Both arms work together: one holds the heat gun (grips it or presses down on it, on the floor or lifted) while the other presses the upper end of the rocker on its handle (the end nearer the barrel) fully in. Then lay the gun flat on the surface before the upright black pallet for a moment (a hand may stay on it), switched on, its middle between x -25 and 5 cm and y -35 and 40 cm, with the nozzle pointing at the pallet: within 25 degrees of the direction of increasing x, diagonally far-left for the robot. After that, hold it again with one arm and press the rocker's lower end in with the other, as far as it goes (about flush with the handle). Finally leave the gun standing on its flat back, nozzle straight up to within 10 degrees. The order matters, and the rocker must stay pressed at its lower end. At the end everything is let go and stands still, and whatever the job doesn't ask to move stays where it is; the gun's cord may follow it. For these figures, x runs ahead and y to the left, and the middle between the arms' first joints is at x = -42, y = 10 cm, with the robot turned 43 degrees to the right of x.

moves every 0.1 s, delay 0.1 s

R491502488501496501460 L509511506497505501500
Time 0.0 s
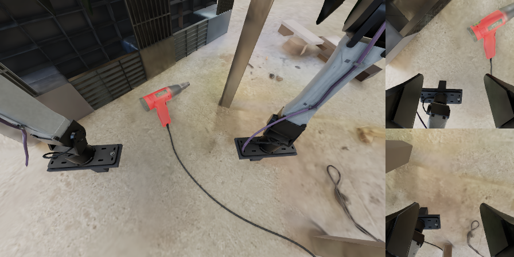C559 R607545377495590543600503506087 L424542362494588546599501512087

R482505477503491502460 L518521512493510501500
R482503478503491502460 L517521512494509501500
R478496476507489501460 L521525516493512501500
R475497475509487501460 L523526517494514501500
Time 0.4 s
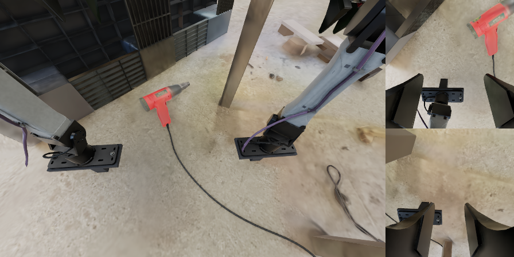C559 R604548371492591540599504511033 L426547364494591541600503507087

R473503473507487503476 L524525517494515500500
R471504473508486503500 L526530519493516500500
R470505475509485503500 L527532519492517499500
R467508474509484503500 L528533519492517499500
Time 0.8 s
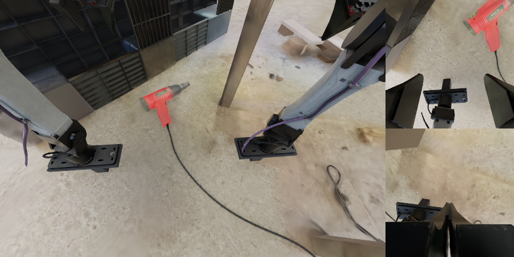C559 R596550360485589543597505523000 L433556370498594533600505493087

R466508475509484503500 L529536519492518499500
R465509476509484503500 L528537518492518499500
R464510476509483504500 L528538517492518499500
R472507484507487503500 L522527512494514499500
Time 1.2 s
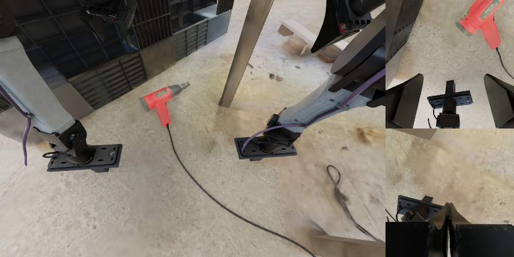C559 R586555351478586545593505536000 L440568376502597524597504477087

R471507486507487504500 L522528511494514499500
R468510484506486505500 L523529512494515499500
R463514480505484505500 L526535514492517499500
R468509485505486504500 L522529512494514498500
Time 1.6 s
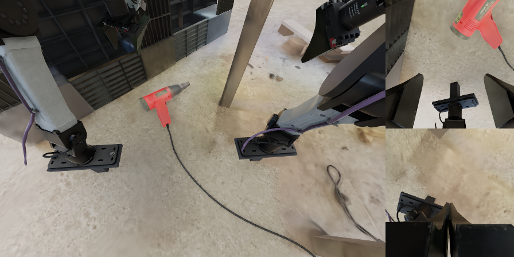C559 R581558346473584546590505544000 L445576378503599517594503467087

R467508487505485505500 L523526513495514498500
R466511488504484506500 L523524513496515497500
R462515486503482507500 L527530515495517497500
R470509489504486506500 L523526511495514497500
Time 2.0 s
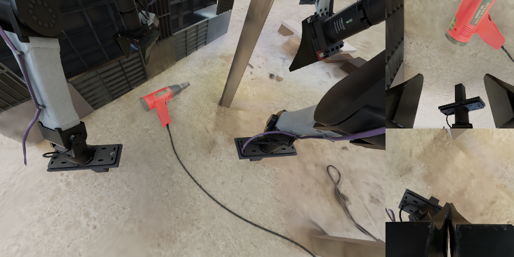C559 R572562342465583544582505557000 L450587382504600509590500456087

R471508491504486506500 L523528510495514497500
R470509492504485506500 L523528510495515497500
R465513491503482507500 L526532511495517497500
R474507493503488506500 L521525507495513497500
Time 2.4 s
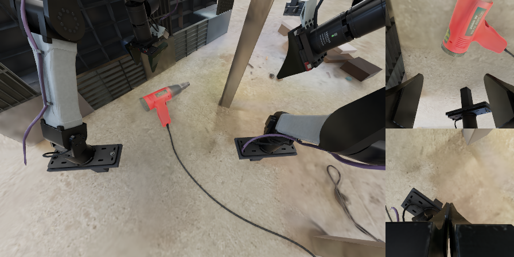C559 R564566338456581540572505569000 L455597385505600503584497445087

R475506494503489506500 L520527505495514497500
R475506495502490507500 L519525505495513497500
R472509493501488507500 L520526507496514497500
R477506494501491507500 L518524504495512498500
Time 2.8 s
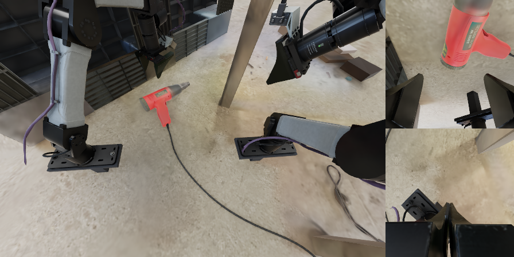C559 R558570336450579534561505579000 L459606388506600498577494436087

R480504496501493507500 L516521501495511498500
R482502496501494507500 L514516501496509497500
R483502496500494506500 L512513499496508498500
R484501495500495506500 L511512498496507498500
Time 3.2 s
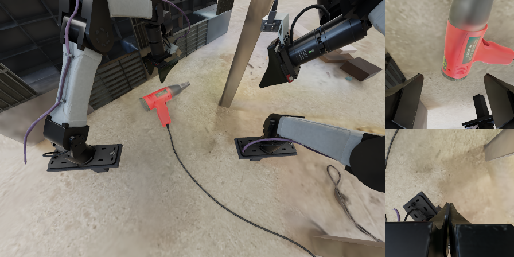C559 R554572335445578530554506584000 L462613389506600494571492430087

R486501495500496506500 L512511498496507498500
R487501495500497505500 L511511497496506498500
R487501495500496505500 L510510497496506498500
R487501495500496505500 L510510496496506498500
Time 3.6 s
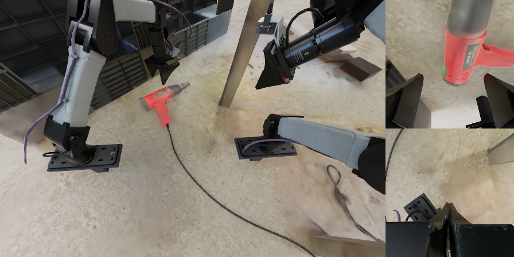C559 R551573335443577527550507587000 L464616390506600493568491427087

R489501496500497505500 L509509497496505498500
R491500496500498505500 L509507496497504498500
R493498496500499505500 L508504496497504498500
R493498496500499504500 L507503495497503498500
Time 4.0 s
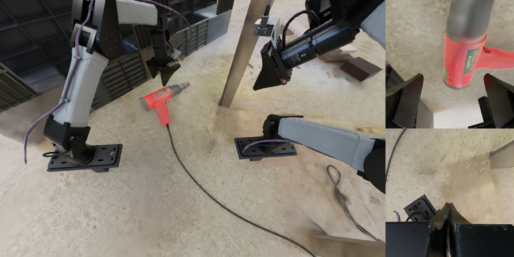C559 R550574335442577526548507587000 L464618391506600492567490426087

R493498496499499504500 L506503495497503498500
R493498496499499504500 L506503495497503498500
R494499496499499504500 L505503496497502499500
R496499497500499503500 L504502496
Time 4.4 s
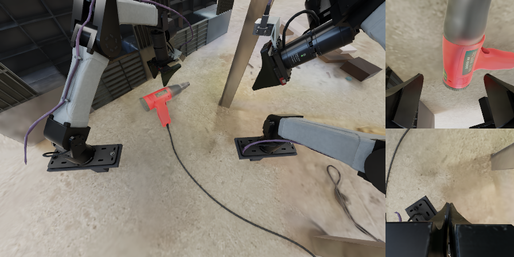C559 R549573334440576526548508588000 L466619390507599491565488425087

R498499498 L501500496
L498498495
L497498496
L497498496
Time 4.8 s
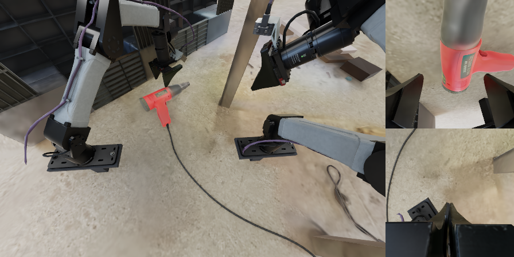C559 R548573334438574525547509588000 L467619390508599490564487424087

L497498497
L498499498
hold
hold
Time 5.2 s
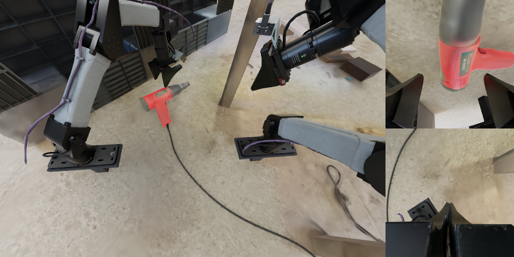C559 R548573334438574525547509588000 L466619389507599489564487425087

hold
hold
L507513499500501501500
L514526496
L514526496
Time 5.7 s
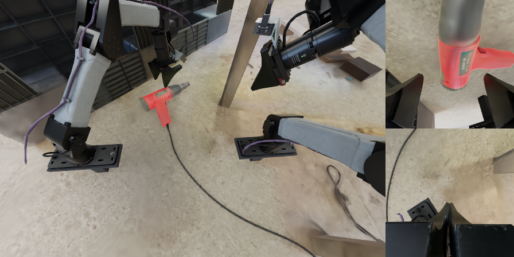C559 R548573334438574525546509588000 L467620388507599488564486424087

L515533499500501503500
L513534503500500503500
L509531507500499503500
L505526506501498503500
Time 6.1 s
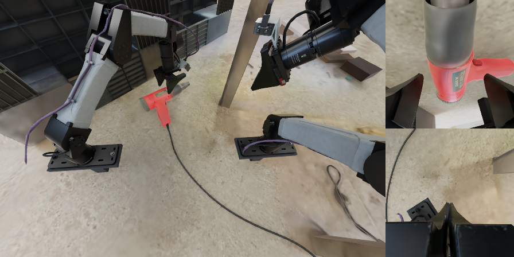C559 R548573334438574525546508588000 L471630387504599483562484423087

L502519504502498503500
L501516502502498504500
L501514503502499503500
L500515503503499503500
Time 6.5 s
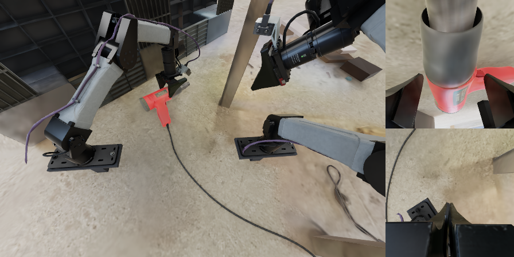C559 R548573334438574525546508588000 L471634386503598481562484424087

L499514503504499502500
L498513504504499502500
L496514501504499502500
L497511502504499502500
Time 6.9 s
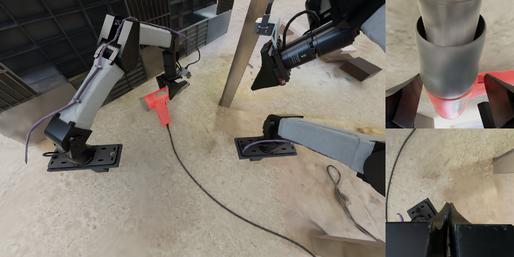C559 R548573334438574525546508588000 L471637385502598481562483424087

L496511501504499502500
L497507504505499502500
L497505505505499501500
L498502506505499501500
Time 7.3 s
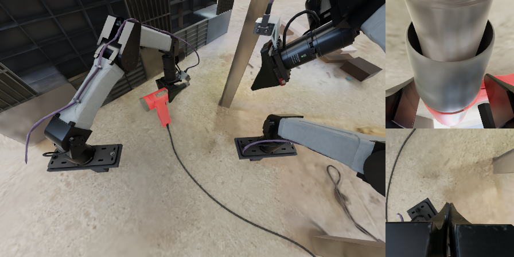C559 R548573334438574525546508588000 L470640384501598479563483424087

L499500507506499501500
L499498507506499501500
L498498506505499501500
L499496507505499501500
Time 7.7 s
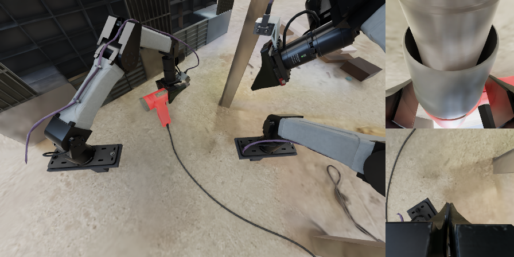C559 R548573334438574525546508588000 L470642383502598479563483424087

L500494508505499501500
L501493507505499500500
L502493506504499500500
L502493504
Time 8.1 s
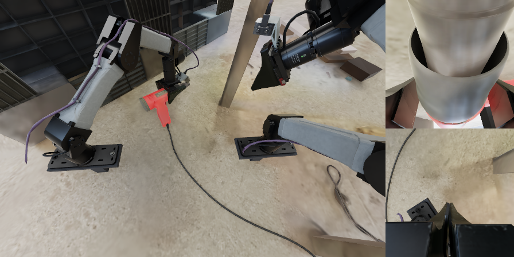C559 R548573334438574525546508588000 L470642384500598482563486424087

L502495503
L502498501
hold
hold
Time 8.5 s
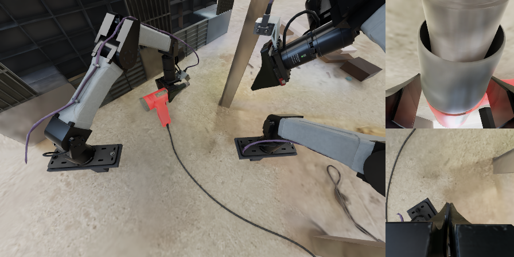C559 R548573334438574525546508588000 L470641385501599484564487424087

R492503499499496501500 L501500500499500500460
R485506497499491501500 L500500500500500500460
R476510495498487502500 L500500500500500500460
R472514497498485503500 L500500500499500500460
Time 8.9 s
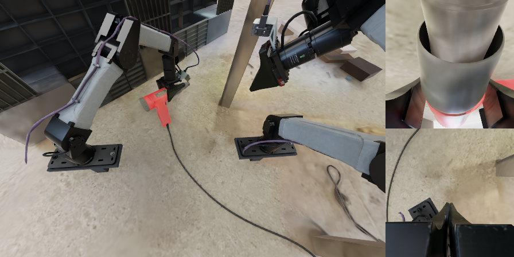C559 R544574331436574519538510592000 L470641385500599484564488424070

R469516501499485504500 L500491500500500500460
R466516503499485504500 L500483500500500500460
R462515503500484506500 L496476490500494500490
R459515503500484507500 L493469480499487500490
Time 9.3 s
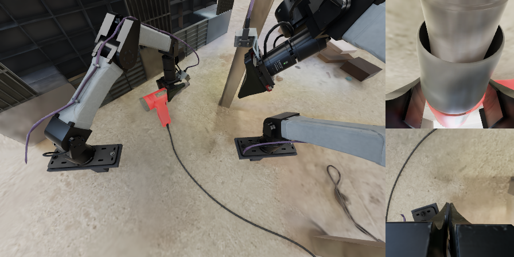C559 R536579329433574503519514597000 L470641385500599484564488424070

R456516504500483508500 L488467468499480500490
R453515504500482509500 L486467462498475500490
R451516505499481510500 L486474460499472499490
R450516505499481511500 L488482460499471498490
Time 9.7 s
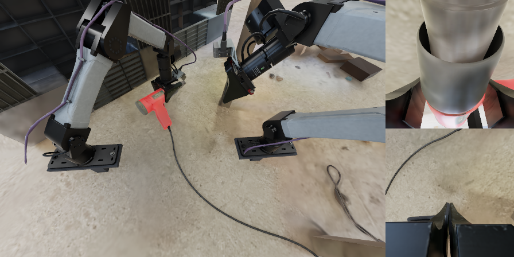C559 R524585329432572487499517598000 L466634375501599486577490437070

R449517505499480512500 L489489460499470498490
R449518505500479514500 L489491461498470497490
R462510504502484513500 L494492474498477496490
R461508505502484514500 L494492475498477496490
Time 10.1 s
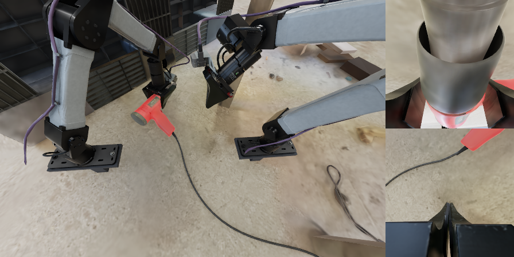C559 R513594330433568471482524596000 L461633362502599487590493457070

R458509505502482515500 L494493474499475495490
R463507503501484513500 L495493474498479495490
R460507505502484514500 L493493469496478495490
R457506506502483516500 L495495470497476495490
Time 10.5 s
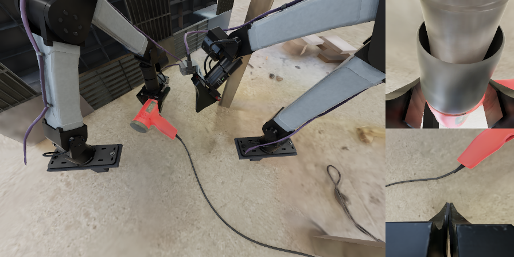C559 R506600330434564461469525592000 L459633356504599490596494474070

R461505505502485514500 L496496473497479494490
R461511503500484514500 L495495470496478494490
R459512501500483515500 L496497469497477494490
R462510501500485514500 L497497473497480494490
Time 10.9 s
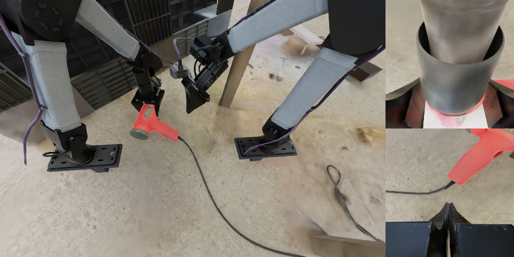C559 R496605333436559451455523586000 L455633348505600492600494492070

R463513499499485515500 L497497470496479494490
R462514498499485515500 L497498470497477493490
R465512498499486514500 L498498473497479493490
R464515495498486514500 L497498470497478493490
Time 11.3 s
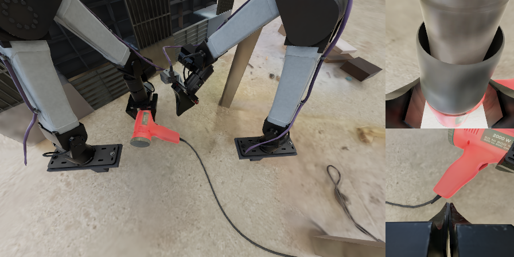C559 R488611334437554443445521581000 L452633341506600493600495508070

R463516494498486515500 L498500470497476493490
R468514494497488513500 L500500474498479493490
R468518492497487513500 L498500471497478493490
R468518491497487513500 L499501471498477493490
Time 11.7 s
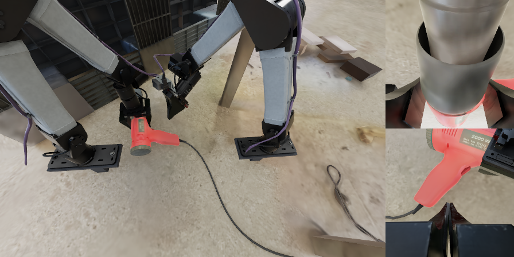C559 R479618334440548436434516574000 L449634332507600495596495526070

R473514491496489511500 L500501476498480492490
R478514487495490509500 L502500480497483493490
R482512486494491508500 L505500487498486493490
R482512487494491507500 L506499490499488493490
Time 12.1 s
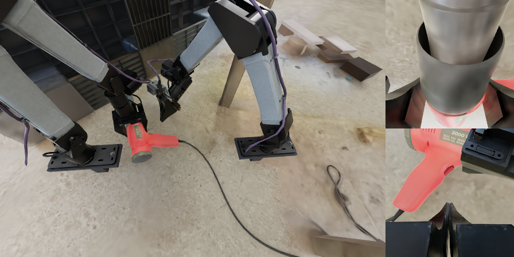C559 R469625335442542431426508567000 L446634325508600497590494542070

R487511485494492505500 L506499490498490493490
R491509484493494503500 L506499492497493493490
R493507484493495503500 L506500493497495493490
R493507485493495502500 L506500494498496493490
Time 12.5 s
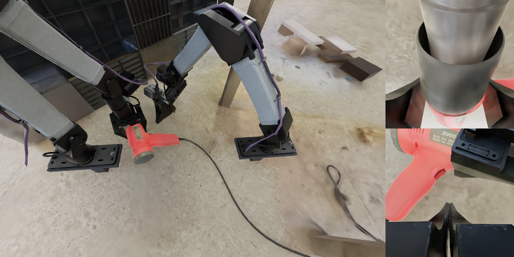C559 R465628335443539427422504563000 L446634324508600498588493547070

R494507485494495502500 L506500494498497493490
R494507485494495502500 L506499494497497494490
R496507484493495501500 L507498495497497494490
R496507485493496501500 L507498495497498494490
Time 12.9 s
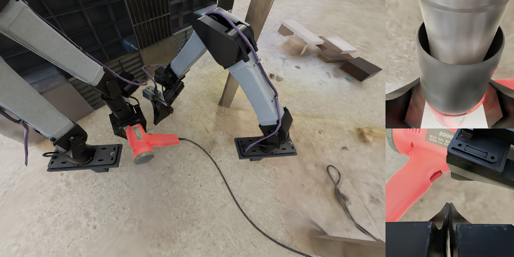C559 R463630334444538426421502561000 L446635323509600498587493548070

R498505485493497500500 L506498495498499494490
R500503485493497500500 L505499496498500496490
R500501486494497500500 L504499498499500497490
R500502487494498500500 L503499499
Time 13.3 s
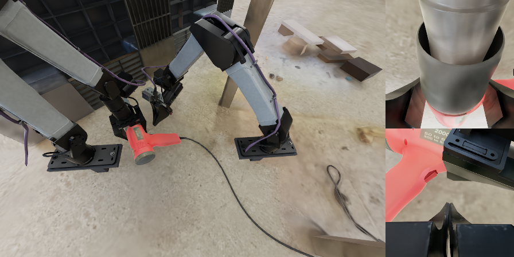C559 R462631334445537425420501560000 L447634322513599497586490550070

R501502486494498499500
R501502486494498499500
R502502488494498499500
R502502492496499498500
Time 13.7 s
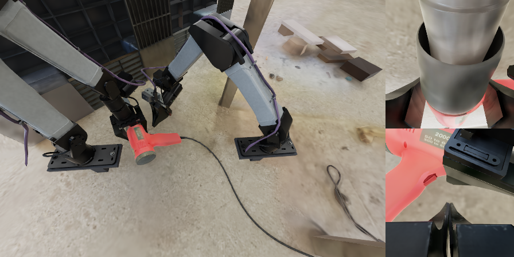C559 R462632331446534423419503558000 L447634322514599497586489550070

R501500497
R500498500
R499498501
R499498501
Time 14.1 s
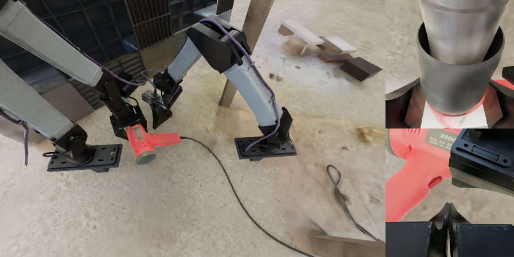C559 R463632330447533422419506558000 L447634322514599497586489550070

R499499501
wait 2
R497497495499499502500
R494494489498497503500
R494494489498497504500
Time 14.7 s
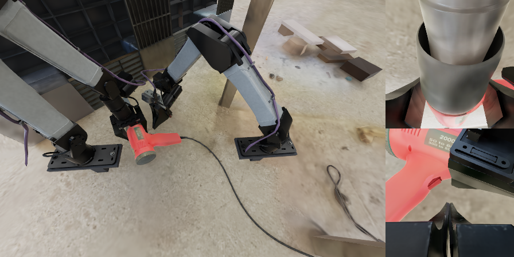C559 R462631330447533422418505557000 L447634322514599497586489550070

R495495488498497503500
R497497489498498502500
R498498492
R499499492499498501500
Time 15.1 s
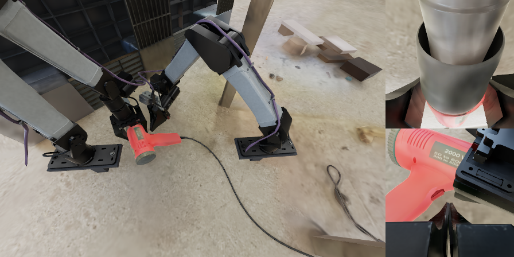C559 R461630326449530419416505555000 L447634322514599497586489550070

R499499492
R499499493
R499499493499498501500
R499499493
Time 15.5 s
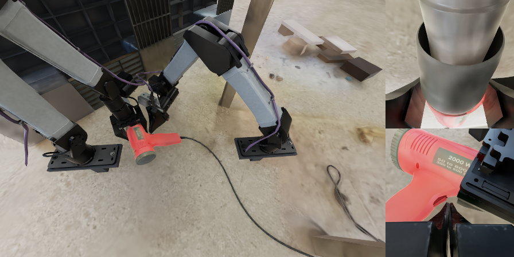C559 R460630324451529418415505553000 L447634322514599497586489550070

R499499494
R500500494
R500500496
R500500497
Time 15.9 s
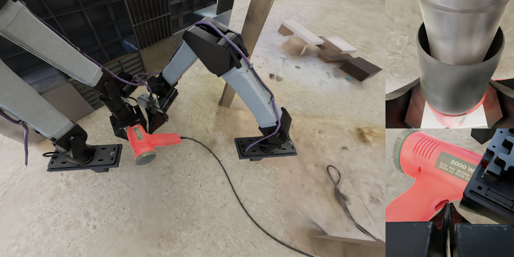C559 R460629322452529417415506552000 L447634322514599497586489550070

R500500498
R500500498
R501500498
hold
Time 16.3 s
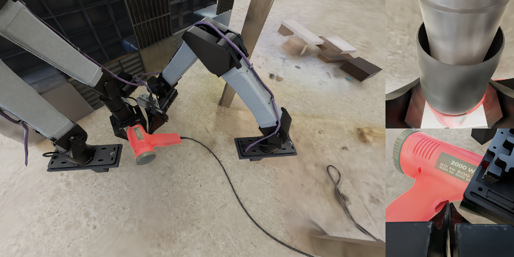C559 R460630322451529417415505552000 L447634322514599497586489550070

R500499498
R500498499
R500497499
R500497499
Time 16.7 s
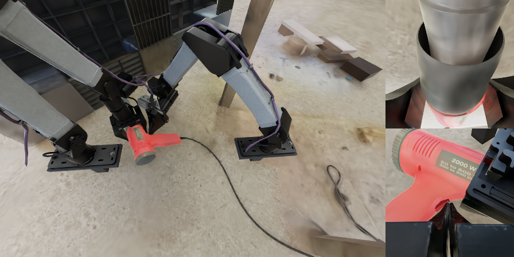C559 R460630322451528418415505552000 L447634322514599496586489550070

R500497499
R500497499
R500497499
R499498502502499500500
R498500506503500501500
R498500510504501501500
R498500515504502502500
R498501519504503502500 L500504502
R499501523505504502500 L500508502
R501504527505504501500 L500513502
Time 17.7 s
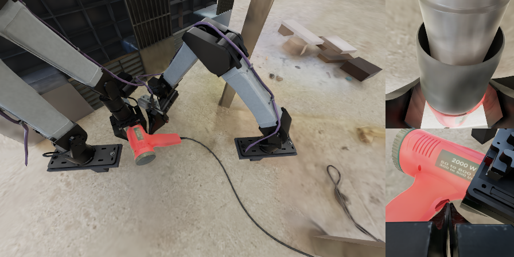C559 R460630322451528418415505553000 L448634322515599497586489550070

R503506532504504501500 L500517500
R504508533504503500500 L498518498
R505511532504502499500 L498517496
R510520521502501498500 L497513495
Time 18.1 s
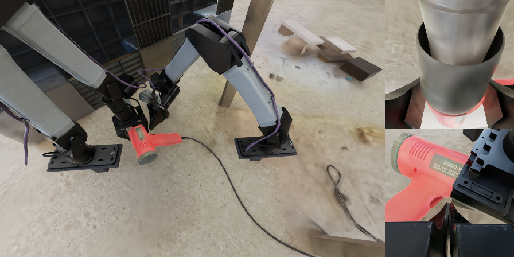C559 R459627329447528420417500555000 L448637324515599498586488550070

R516530511501501496500 L497509494
R516530506501501495500 L496507493
R514527506501501495500 L496507496497500502517
R513526507501501496500 L496508498497500502517
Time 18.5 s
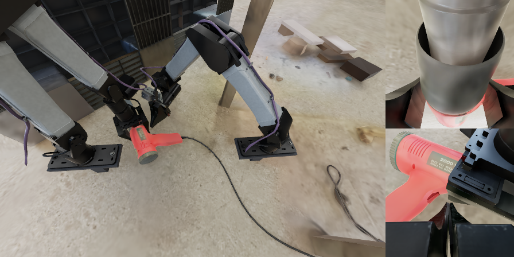C559 R461629330447528420417501555000 L449638324516599499586487550071

R513527508501501496500 L497508501497500502516
R514528507501501496500 L496509504498500503500
R515528506501501495500 L495509507499500504500
R515527506501501495500 L494509506499500504500
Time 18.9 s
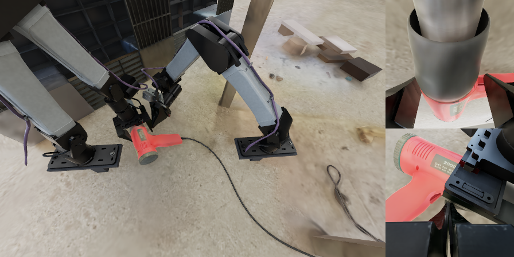C559 R462630330447528420417500555000 L450638325518598497585486550086

R513526507501501495500 L493508506499500504500
R512525507501501495500 L494507505500500504500
R512525507501501495500 L494507505500500504500
R512525507501501495500 L494507504500501504500
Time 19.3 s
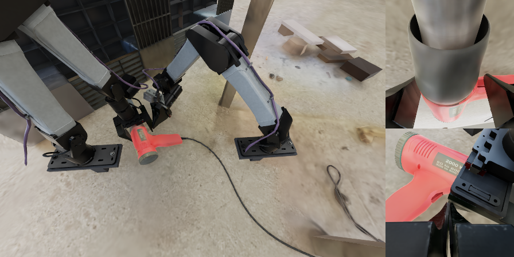C559 R462631330447528420416499555000 L450639325517598496585487551086

R512524507501501495500 L494507504500501503500
R510521506501501495500 L494507504500501503500
R506512504501501497500 L494506503501500503500
R501503502 L495504502501501503500
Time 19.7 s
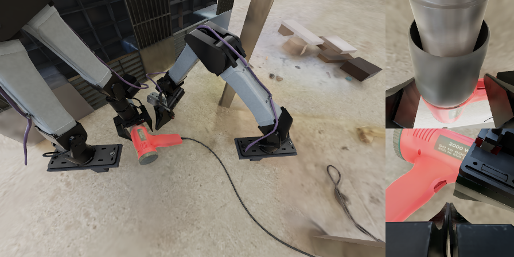C559 R465636332447530421417503556000 L450639326517598496585488551086

L495503501501501503500
L496503500
L496502500
L497501499
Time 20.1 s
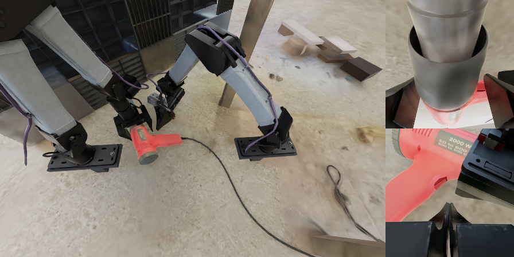C559 R465637332448531421417503556000 L449640327516599496586488550086

L498501499
L498501498
L499500498
L499500498
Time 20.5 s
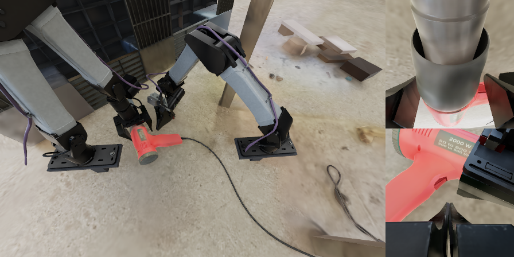C559 R465637332447531421417503556000 L449640327515599497586489550086

hold
L500500498
hold
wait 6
L500500498500499500460
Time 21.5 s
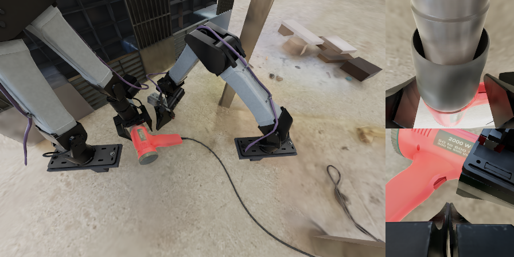C559 R465637332447531421417502556000 L449640327515599497586489550086

L500500498500499500460
L501500499500499499460
L502500500500499498460
L502500500500499498460
